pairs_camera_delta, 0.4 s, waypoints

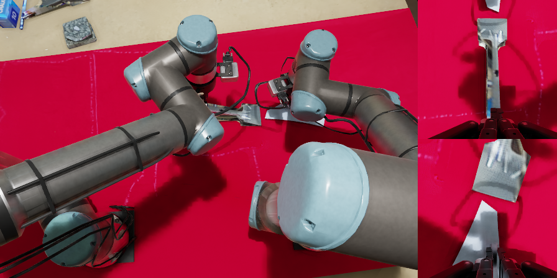R 245 -113 979, 1 30 95, -32 -90 29, 9. L -20 -106 878, 0 30 95, 5 95 -30, 1. Camera 945, -1 -30 -95

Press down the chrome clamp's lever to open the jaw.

R: position x=+0 y=+0 z=+0 grip=-9 | L: position x=-16 y=+3 z=+8 rotation rx=+0.1 ry=+0.2 rz=+0.1 grip=-1
